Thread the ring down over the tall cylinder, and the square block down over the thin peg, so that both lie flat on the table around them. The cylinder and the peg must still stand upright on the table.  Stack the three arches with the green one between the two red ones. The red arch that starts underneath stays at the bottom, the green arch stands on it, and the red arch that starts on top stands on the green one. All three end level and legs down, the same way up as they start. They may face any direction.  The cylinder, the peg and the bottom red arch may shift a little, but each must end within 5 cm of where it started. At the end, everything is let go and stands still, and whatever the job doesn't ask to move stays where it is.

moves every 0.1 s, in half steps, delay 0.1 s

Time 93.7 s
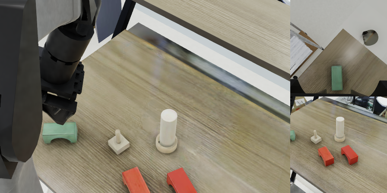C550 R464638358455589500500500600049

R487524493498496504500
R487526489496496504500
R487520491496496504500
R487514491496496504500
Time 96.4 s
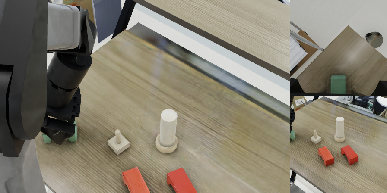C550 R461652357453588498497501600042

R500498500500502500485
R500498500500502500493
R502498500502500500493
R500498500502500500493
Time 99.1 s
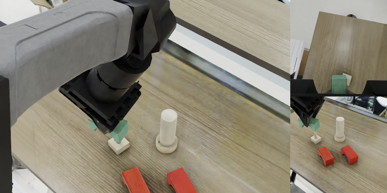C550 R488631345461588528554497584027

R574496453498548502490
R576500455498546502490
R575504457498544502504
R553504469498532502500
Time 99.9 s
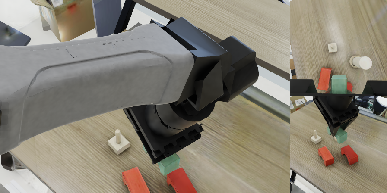C550 R509632331475588541585499553027

R541512488500514500500
R535518491498512500490
R531524489498510502490
R523526486496510504490
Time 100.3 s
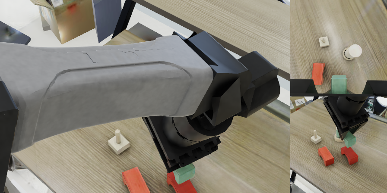C550 R515634330480588543589498546027

R517526486497508506504
R513524489497506506500
R511524491496504504500
R507524493498504502490
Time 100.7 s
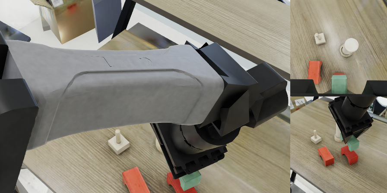C550 R517637328480588543590499543027

R505526493
R503522494498502502504
R505514493
R506510495496502504490
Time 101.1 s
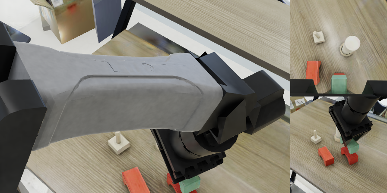C550 R517640328481588544590499543027

R508508495
R508508495498502502504
R508506495
R508502497498502500490
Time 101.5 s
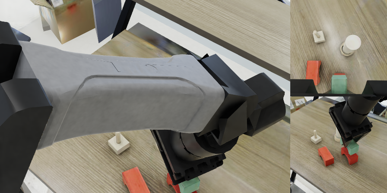C550 R517640328480588543591500542027

R506502499
R506500499500500500504
R506498499
R506496501500500498490
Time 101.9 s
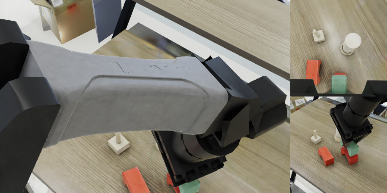C550 R517641327479588543591501542027

R504496502
R504496504500500498504
R504496504
R504496502500500498490
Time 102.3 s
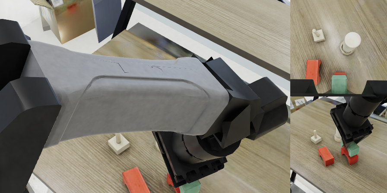C550 R517641327480588543591501541027

R504496502
R502498500500500498504
hold
R500500498500500500490
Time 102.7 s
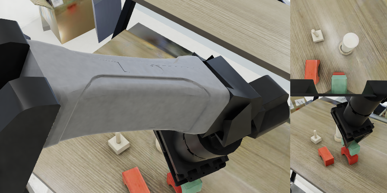C550 R518641327480588543591500541027

hold
R500506500500500500504
R498512500
R498518500502502502500
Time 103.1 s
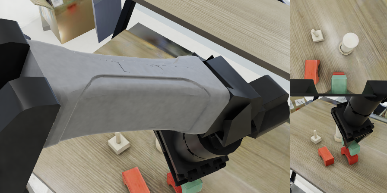C550 R518641328481588543591500541027

R492518497500502504490
R485524493499502506490
R481530492499502508490
R481530492497502508504
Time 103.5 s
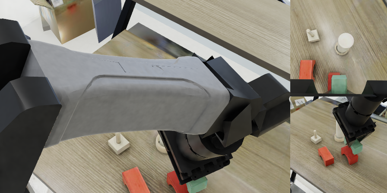C550 R520641329483588545591496541027

R479526490497502510500
R481520490497502508500
R481518492499502508490
R481518492499502508490
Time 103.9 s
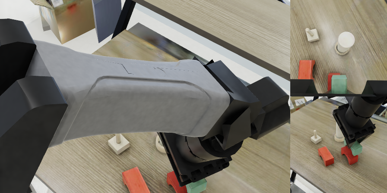C550 R520642329483588545591497541027

R481518492497502508504
R485512493499502508500
R492506497
R494504499500500504490
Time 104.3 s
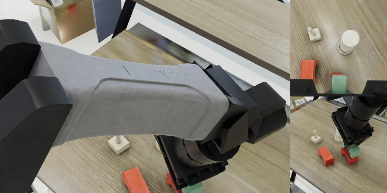C550 R519644328481588544591499541027

R494502499
R496502500
R496500500502500502504
hold
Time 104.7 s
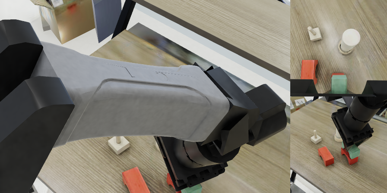C550 R518645327481588544591500540027

hold
R496500500500500500490
hold
R496500500500500500518
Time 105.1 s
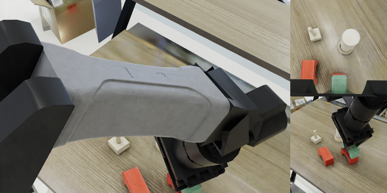C550 R518645327481588544592500540027

R496500500500500500519
R498500500500500500514
R506494503
R506494503
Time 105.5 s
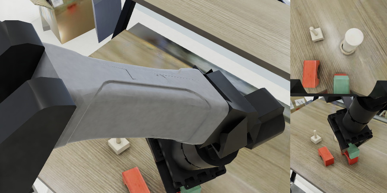C550 R517645327479587544592502540045

R506494503
R506494501
R506494501
R519478508503500492500
R529462513507500485500
R527446514505500486500
R517436509505500490500
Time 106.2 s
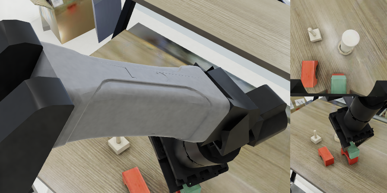C550 R519643328481587545592499540044

R496416504503498492500
R480400506501494492500
R460432506501494490500
R448474501501496490500
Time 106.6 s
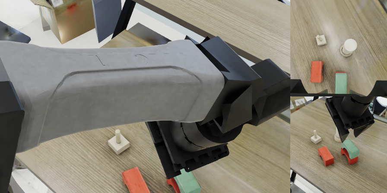C550 R516632328481587545591499541044

R429510486496500498500
R436526482492502503500
R455534486492502503500
R469538491494502501500
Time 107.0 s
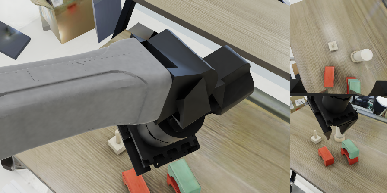C550 R506631328481587545590498543044

R469542491492502501500
R473536490494502501500
R479530492494502501500
R485524491
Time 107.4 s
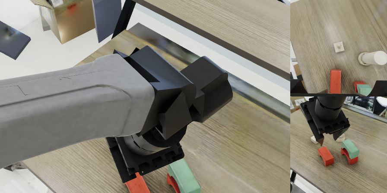C550 R501636328479587544590500543044

R489518493
R495518492
R499520494
R499524494496502496500
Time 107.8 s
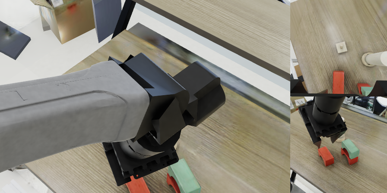C550 R499638328479587544591501542044

R499526492
R499522492
R499516492
R499512492
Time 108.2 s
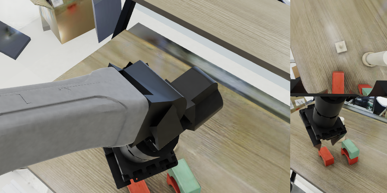C550 R499641328479587544591501541044

R499510492
R499510492
R501508494
R502504496
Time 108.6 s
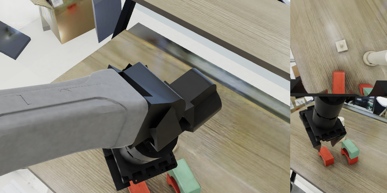C550 R499642327480588543591501541044

hold
hold
hold
hold
